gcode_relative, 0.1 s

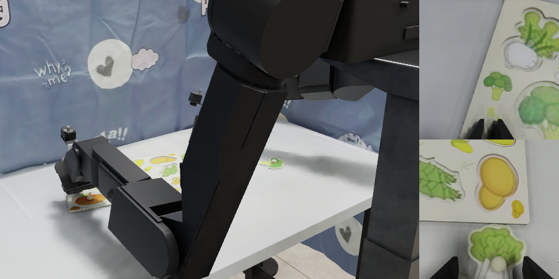R 536 -64 38, 18 69 -70, 97 -26 -1, 46. L 532 274 18, 69 -1 -72, -1 -100 0, 10. Camera -411 609 510, 74 -56 -37, -60 -80 0

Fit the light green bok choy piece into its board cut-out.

T1 G91 G1 X0.0 Y0.0 Z0.0 A0.0 B0.0 C0.0 S48.1
T2 G91 G1 X0.0 Y0.0 Z0.0 A0.0 B0.0 C0.0 S10.2
